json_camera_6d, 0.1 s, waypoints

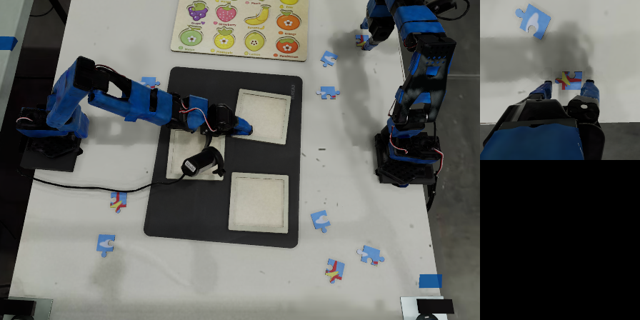R 279 -264 789, -2 32 95, 1 -95 32, 46. L 18 -65 715, 87 14 48, -50 30 81, 2. Camera 681, 2 -33 -94
{"right": {"position": [0.279, -0.264, 0.789], "rotation": [-1.000, -0.020, -0.018, 0.013, -0.949, 0.316], "gripper": 0.046}, "left": {"position": [0.018, -0.065, 0.715], "rotation": [0.027, 0.942, -0.334, -0.498, 0.302, 0.812], "gripper": 0.002}}

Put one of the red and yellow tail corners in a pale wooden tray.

{"right": {"position": [0.281, -0.262, 0.791], "rotation": [-1.000, -0.023, -0.017, 0.016, -0.949, 0.316], "gripper": 0.046}, "left": {"position": [0.011, -0.059, 0.729], "rotation": [0.024, 0.944, -0.329, -0.504, 0.296, 0.811], "gripper": 0.001}}
